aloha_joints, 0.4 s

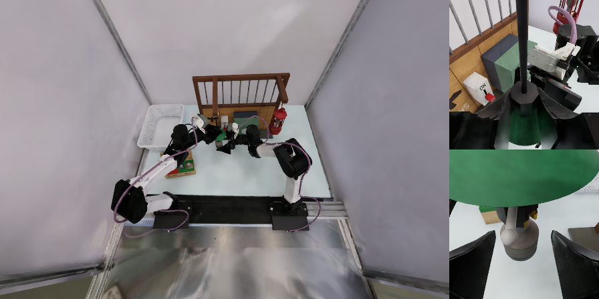R joints 32 110 55 53 -57 -2, 320 61 171, 2 100 -2, 100 -2 0, 70. L joints -27 69 46 23 29 1, 318 60 300, 58 -82 0, -82 -58 0, 29. Camera -180 7 961, 50 2 -86, 1 -100 -2
[-0.468, 1.209, 0.797, 0.399, 0.499, 0.010, 0.34, 0.559, 1.917, 0.952, 0.927, -0.994, -0.039, 0.83]

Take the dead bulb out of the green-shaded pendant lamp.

[-0.468, 1.208, 0.797, 0.399, 0.499, 0.010, 0.00, 0.566, 1.915, 0.948, 0.929, -0.986, -0.035, 0.36]
